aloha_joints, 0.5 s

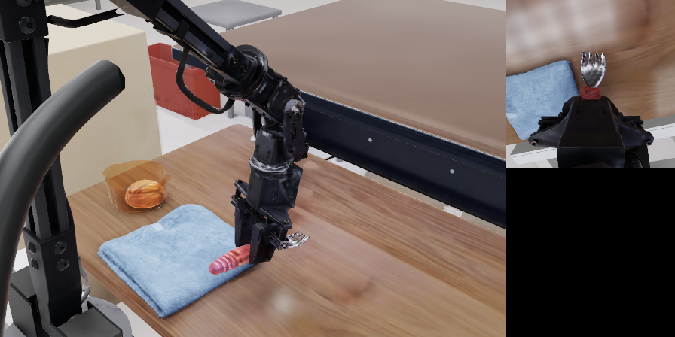R joints -1 0 37 5 58 13, 225 11 58, -19 5 -98, -31 -95 1, 25. Camera -120 -294 418, 65 57 -50, 66 -75 0
[-0.009, 0.004, 0.649, 0.080, 1.013, 0.228, 0.44]

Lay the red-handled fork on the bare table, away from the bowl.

[-0.376, 0.101, 0.675, 0.034, 0.913, -0.088, 0.00]
